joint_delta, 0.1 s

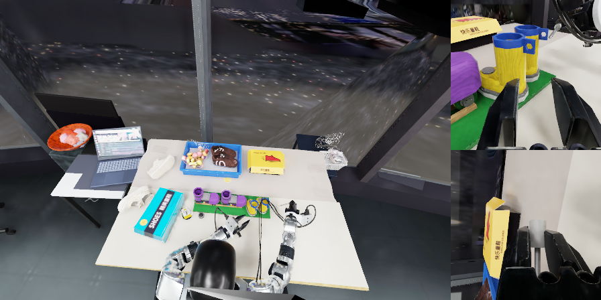R joints -37 -33 -12 32 100 6 -24, 441 -342 84, 89 -28 -35, -41 -16 -90, 14. L joints -39 19 -56 9 -33 -6 8, 332 -104 82, 67 -74 -2, -74 -67 0, 27. Camera -85 -15 1019, 67 5 -74, 11 -99 3

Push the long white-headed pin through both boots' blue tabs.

R491525495482480451481486 L500500500500500500500501
